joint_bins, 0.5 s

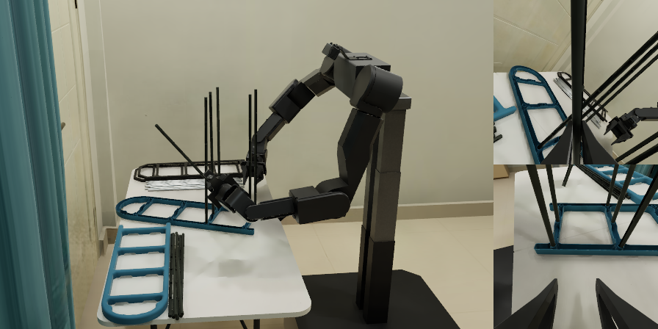R joints -29 57 73 -73 -27 34 -30, 338 -266 86, 30 84 -44, 94 -34 0, 40. L joints 21 -4 2 62 65 -52 -52, 506 77 231, 45 -89 2, -70 -35 62, 9. Camera 560 1785 917, -10 -93 -34, -99 10 0

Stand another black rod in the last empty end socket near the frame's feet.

128 128 128 128 128 128 128 102 126 128 129 122 123 123 132 0
